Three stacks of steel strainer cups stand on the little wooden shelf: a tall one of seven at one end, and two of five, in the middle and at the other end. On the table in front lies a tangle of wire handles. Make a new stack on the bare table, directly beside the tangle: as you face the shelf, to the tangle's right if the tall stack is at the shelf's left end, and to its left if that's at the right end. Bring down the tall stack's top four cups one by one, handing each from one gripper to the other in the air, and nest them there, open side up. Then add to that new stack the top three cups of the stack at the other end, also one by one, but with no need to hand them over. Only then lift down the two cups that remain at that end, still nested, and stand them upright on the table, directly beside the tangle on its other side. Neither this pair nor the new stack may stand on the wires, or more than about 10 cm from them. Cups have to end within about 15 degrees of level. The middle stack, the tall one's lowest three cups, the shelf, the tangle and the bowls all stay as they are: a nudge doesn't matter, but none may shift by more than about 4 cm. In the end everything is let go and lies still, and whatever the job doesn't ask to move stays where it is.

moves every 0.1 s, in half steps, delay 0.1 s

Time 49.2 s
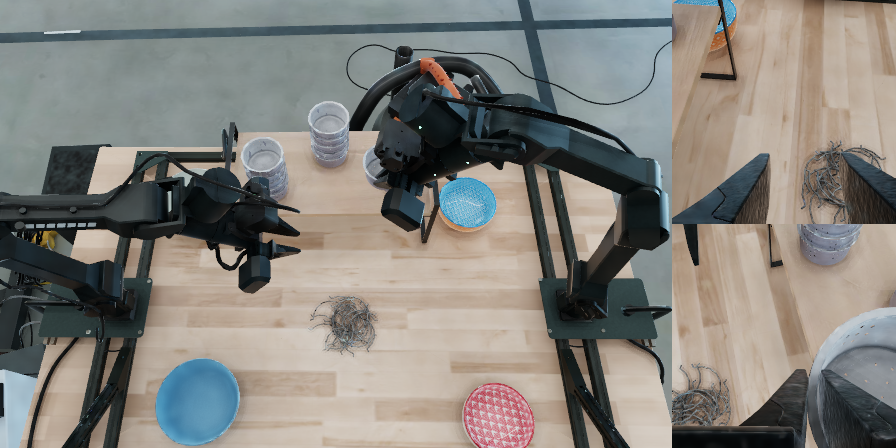C564 R512676353438577515523499597005 L482695339578563505508498400028

R463576403500470500496 L553478520502500528500
R464584407500472500496 L535486513501500518500
R472578420500476500496 L516496505499500508500
R477566432500478500496 L504500500
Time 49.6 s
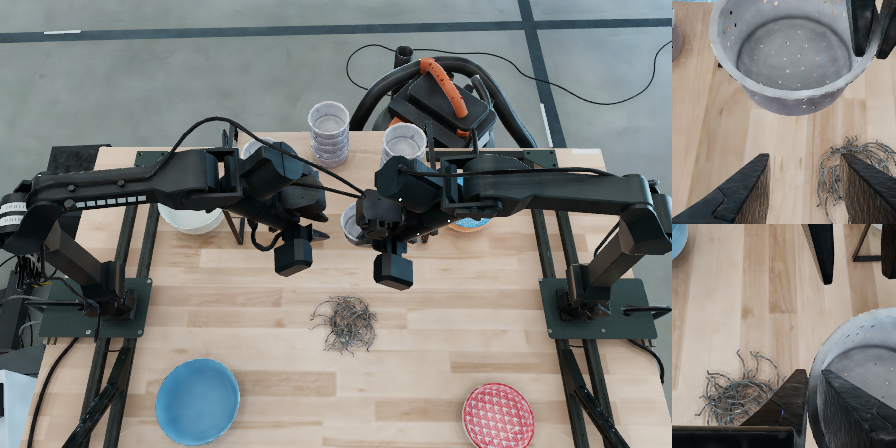C564 R505691334436577502502500600005 L492691342565575506508501400028

R485544455500486500496
R488528469500490500496
R495512488
R498506496
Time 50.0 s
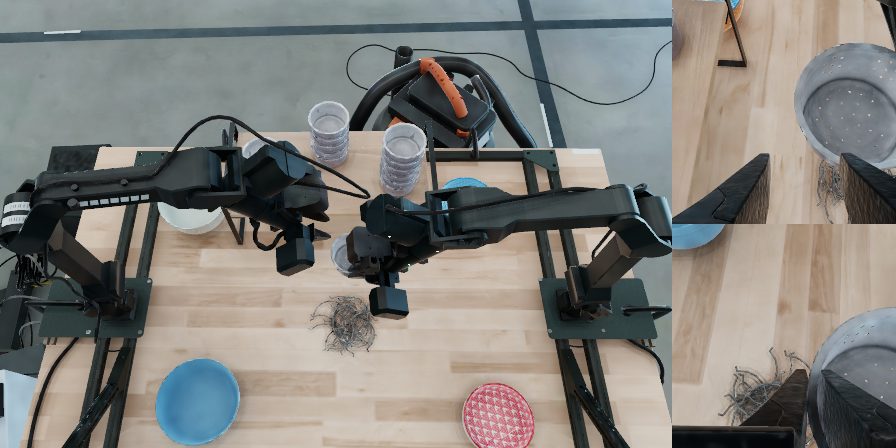C564 R502700326437577496493500600005 L492691342565576506508501400028

hold
hold
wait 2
L516508501
L532520502
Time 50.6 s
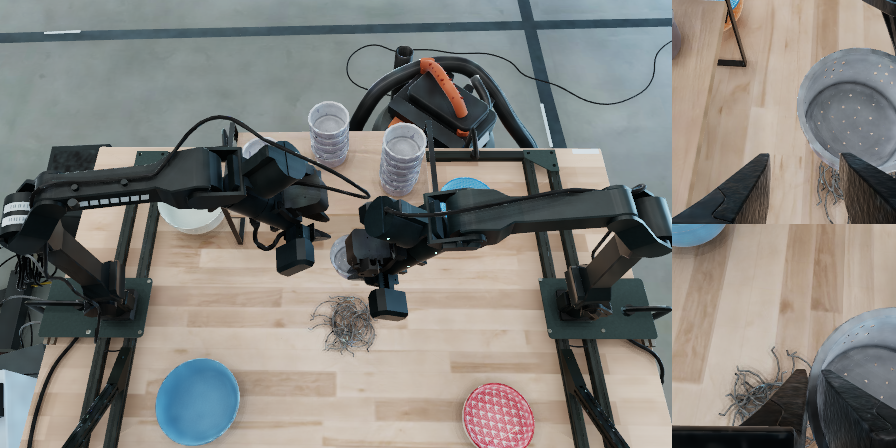C564 R502700325437577495492500600005 L493691342565576506508501400028

L546530503
L552536502
L540532503
L526528502
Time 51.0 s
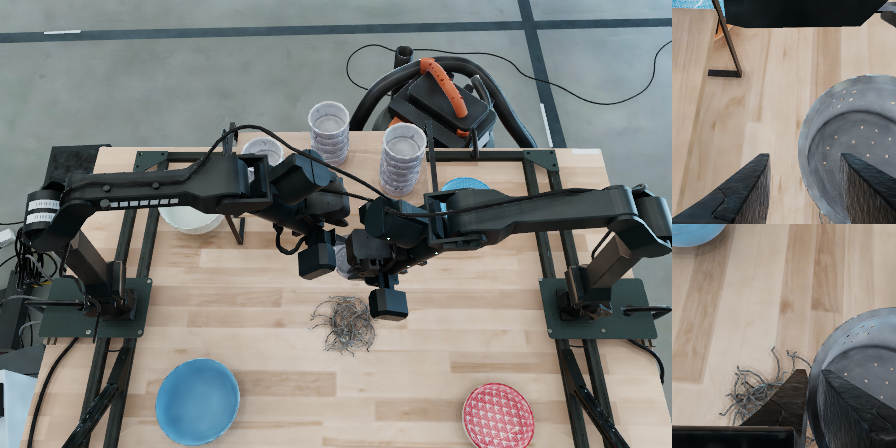C564 R502700325437577495492500600005 L501697343565576506507501400028

L510516501
L504508502
hold
hold
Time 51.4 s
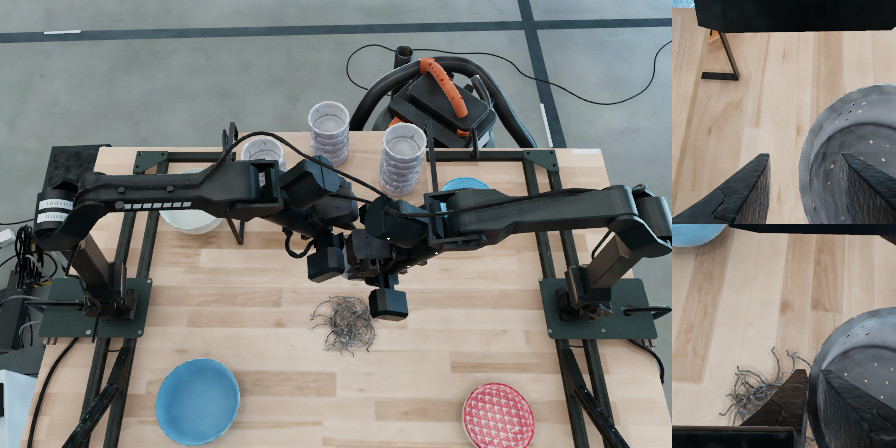C564 R502700325437577495492500600005 L504700343565576506508501400028

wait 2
L500500500500500500471
L498498500500500500472
L500500500500500500484
L500500500500500500494
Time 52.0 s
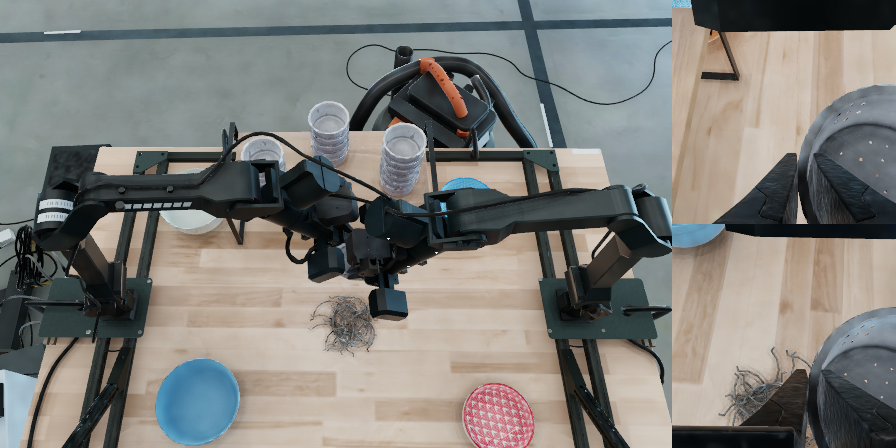C564 R502700325437577496492500600005 L504700343565576506508501400006

L500500502502500500494
L500500500500500500494
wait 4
R500500500498500500524
R500498500498500500524
R500502502500500500518
hold
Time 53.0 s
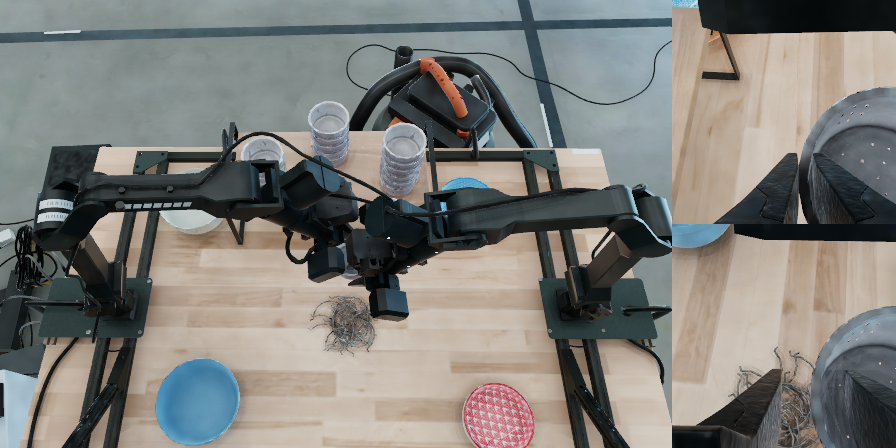C564 R502700325437577495492500600026 L504700343565576506508501400006

hold
hold
hold
R510486501 L488516497
R522472502 L476534494
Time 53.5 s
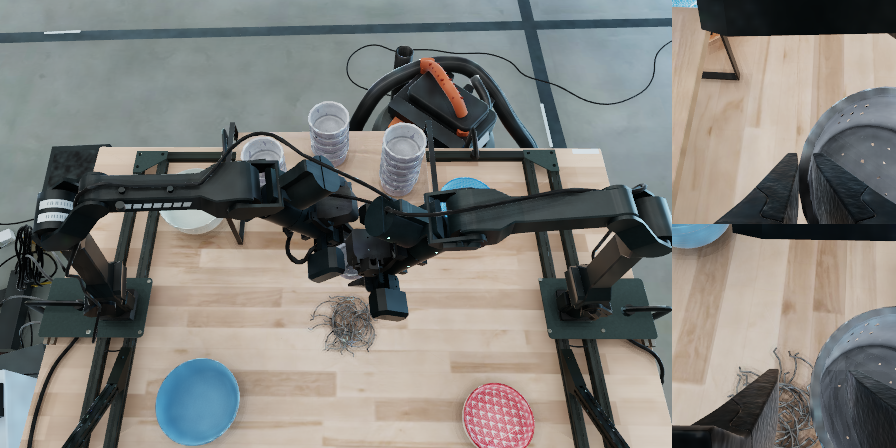C564 R502700325437577495492500600027 L503701343565576506508501400006

R530462524500508500500 L449568484500502500494
R533464546500516500500 L428590475
R536464581500526500500 L414608468500504500494
R541464599500532500500 L410610466
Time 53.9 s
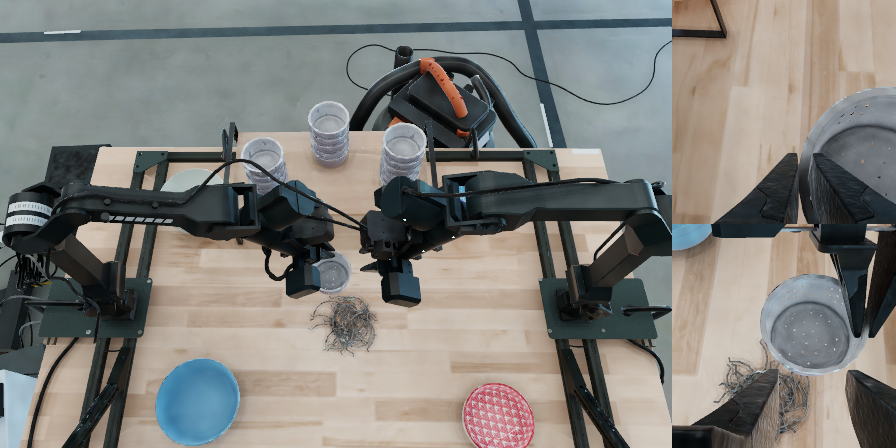C564 R508693332437577499499500600027 L492715339565576505506501400006

R546464610500536500500 L408610467500504500494
R546464610500536502500 L410610468
R546464610500536502500 L420598470500504500494
R547464608500536500500 L430586473
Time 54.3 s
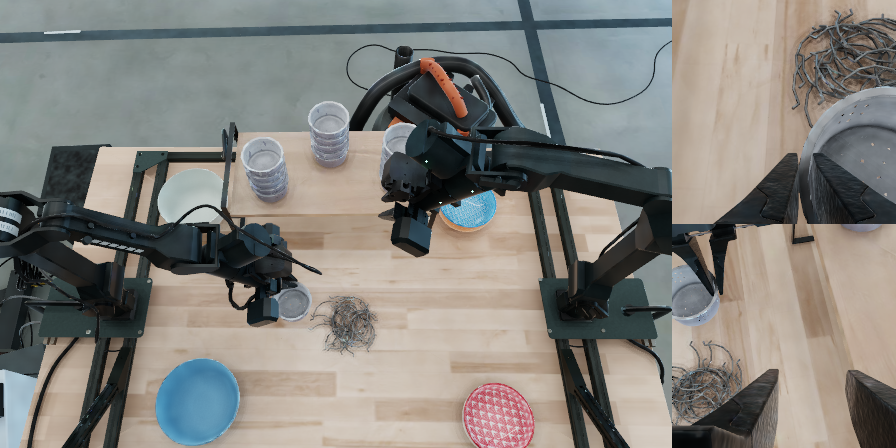C564 R516686353438577515523500597027 L474736333565576503504501400006

R540468593500530500500 L451556483
R534474581500526500500 L467538488
R522482554500518500500 L486516495
R516488535500512500500 L496506500
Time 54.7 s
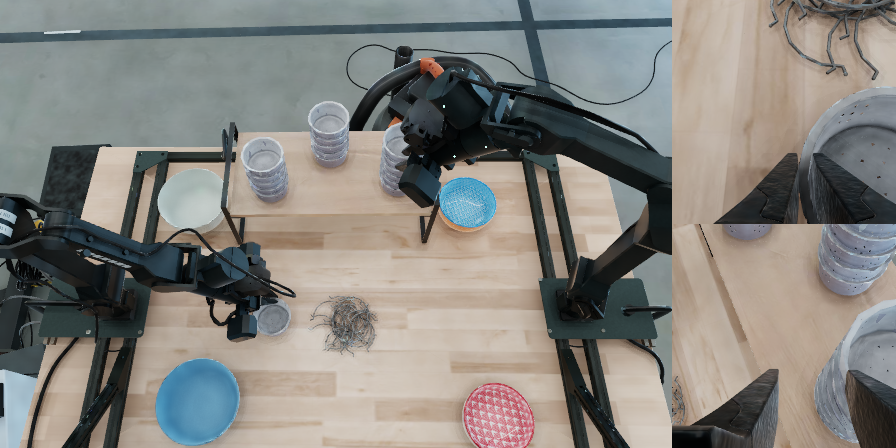C564 R524680371442577527542500591027 L464747329565576503503501400006

R507494515
R502498506
hold
hold
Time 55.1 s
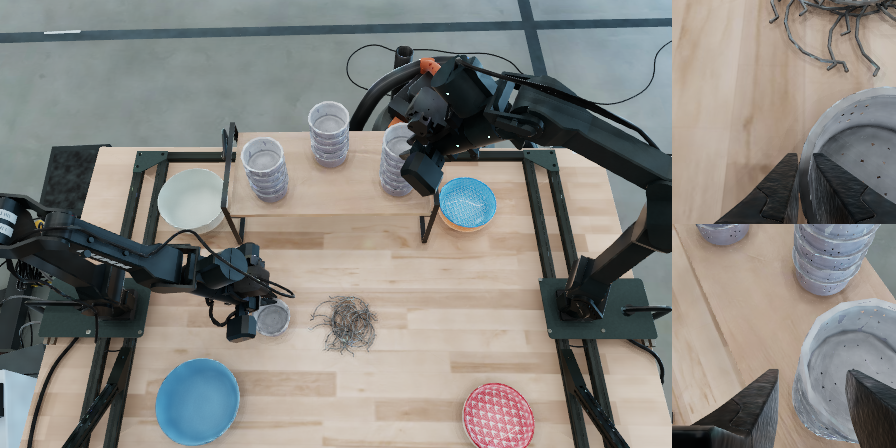C564 R525679374443577529545500589027 L464747329565576503503501400006

hold
R498504502 L500502500
R496506502 L500502500
R494510504 L500502500
R494508504 L500504500
R494508504
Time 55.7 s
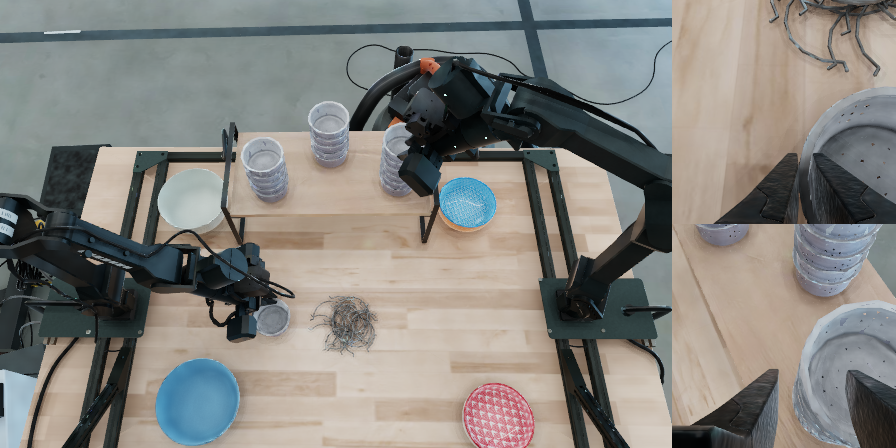C564 R525680374443577529545500589027 L464747329565576503503501400006

R494508504 L500504498
R494510504 L498504500
R494508504 L500504500
R494510504 L498504500
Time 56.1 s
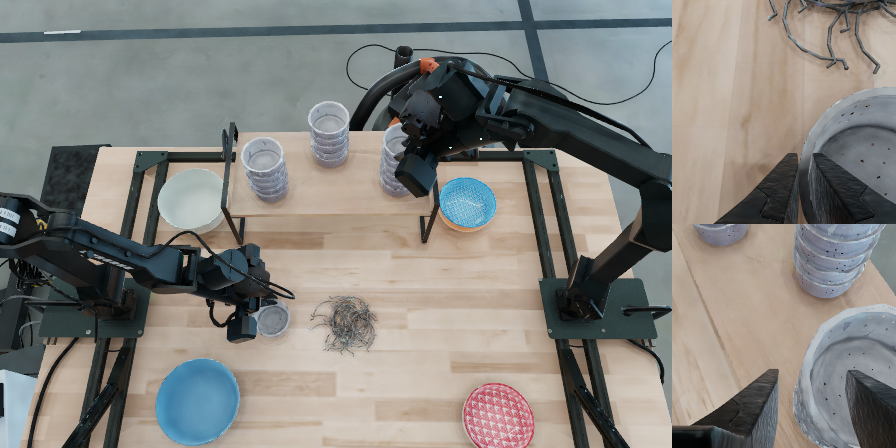C564 R523682375443577529545500589027 L464748329565576503503501400006

R494510504 L498504500
R494508504 L500504500
R496508502 L500504500
R498510502 L500504500
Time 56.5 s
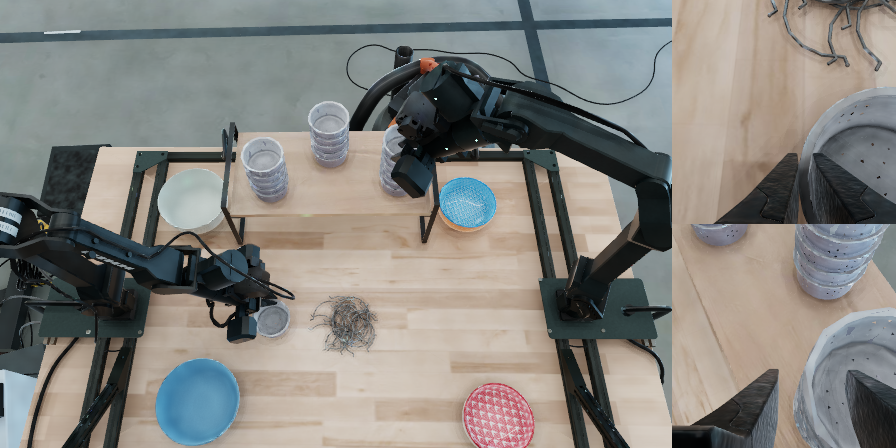C564 R522683375443577529545500589027 L464748329565576503503501400006

R498510502 L500504500
R496510502 L500506500
R496510502 L498506498
R496510502 L500506500
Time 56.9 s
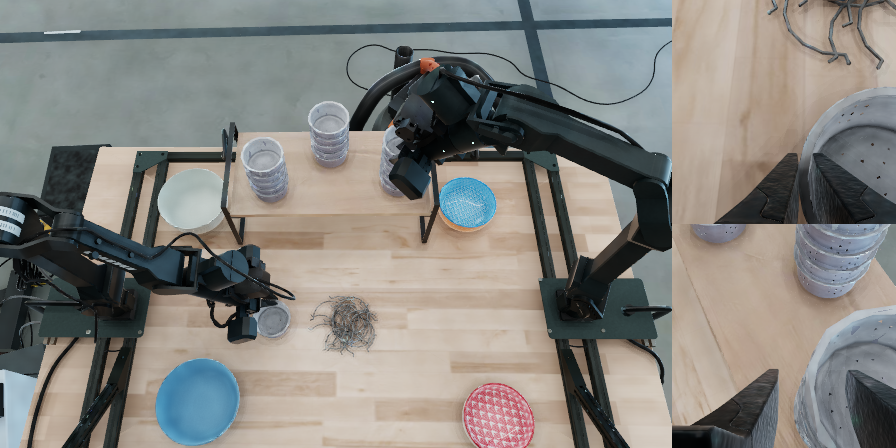C564 R522685376443577529545500589027 L464749329565576503503501400006

R498510504 L500506500
R496510502 L500504500
R496510502
R500506502 L500506500
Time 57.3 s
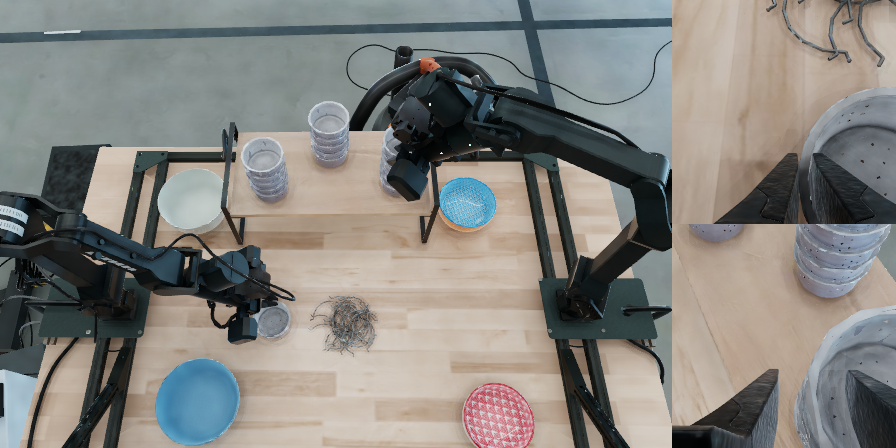C564 R521687376443577529546500589027 L464750329565576503503501400006

L500510500
L498512500
L500500500
L500500500
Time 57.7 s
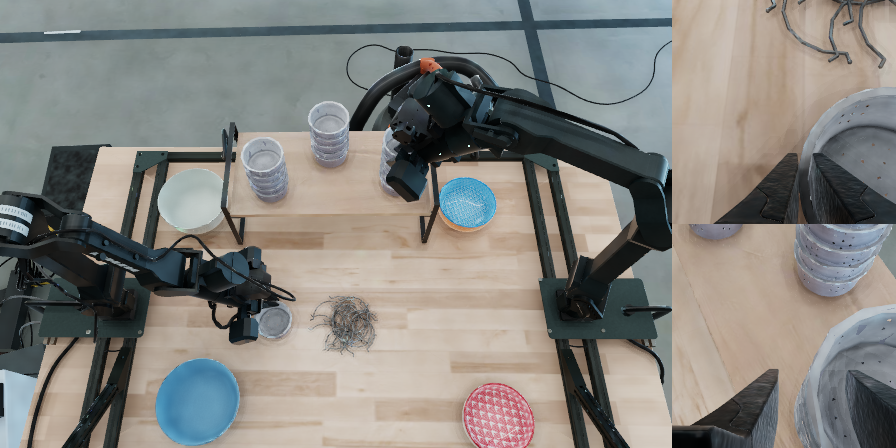C564 R521688376443577529546500589027 L465751329566575503503501400006

hold
hold
hold
hold
R500500500500500500473 L500502500500500500522
